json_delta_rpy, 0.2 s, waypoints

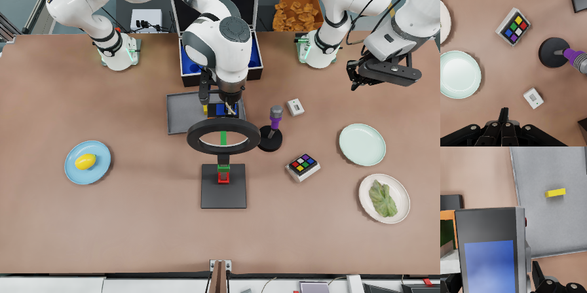R 440 41 236, 4 -2 -100, -100 4 -4, 84. L 425 429 368, 0 0 -100, -32 -95 0, 0. Camera 820 19 943, -33 -1 -94, 0 100 -1

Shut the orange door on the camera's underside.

{"right": {"position": {"x": 0.1, "y": -0.1, "z": -0.1}, "rotation": {"roll": 0.6, "pitch": -0.2, "yaw": 0.6}, "grip": 0.95}, "left": {"position": {"x": 0.1, "y": -0.2, "z": 0.0}, "rotation": {"roll": -0.2, "pitch": 0.3, "yaw": 0.0}}}
